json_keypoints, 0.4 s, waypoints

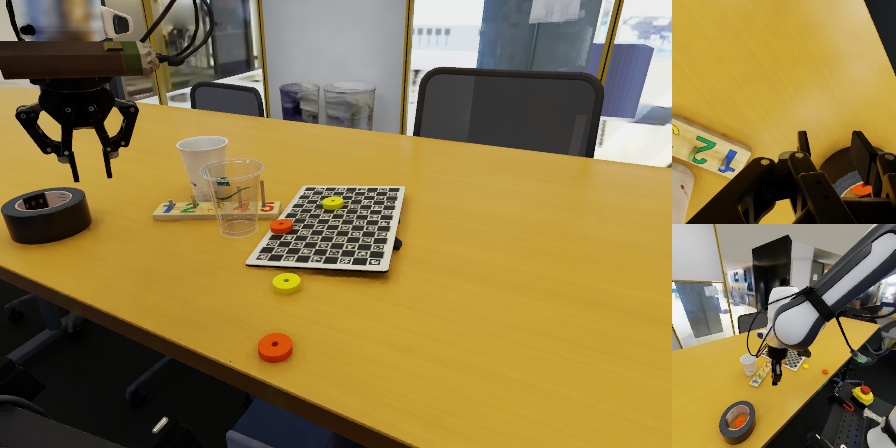R 412 158 127, 2 11 -99, -77 63 6, 37. Camera -6 -369 332, 83 34 -44, 37 -93 -1
{"arm": {"points": [409.5, 145.1, 246.7, 433.5, 140.0, 125.9, 389.7, 175.9, 129.0]}}

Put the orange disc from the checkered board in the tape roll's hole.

{"arm": {"points": [417.9, -55.2, 230.6, 450.0, -31.7, 113.9, 394.6, -20.2, 114.7]}}
